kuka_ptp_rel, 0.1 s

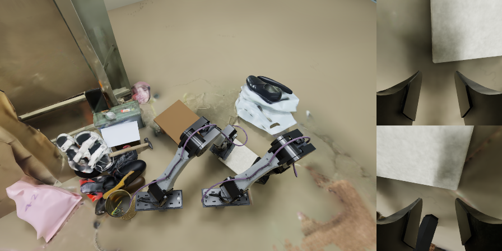R joints -65 129 48 -16 -17 -23, 128 -334 51, 22 23 -95, -65 -69 -32, 54. L joints -50 135 71 -7 4 -9, 253 -178 65, 15 -30 -94, -68 -73 12, 54. Camera -185 35 1157, 51 -3 -86, -5 -100 1

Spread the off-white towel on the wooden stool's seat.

R: GRIP(56.4)
L: PTP_REL {A1 0.00, A2 -0.12, A3 -0.26, A4 0.30, A5 -0.05, A6 -0.13}
L: GRIP(53.1)
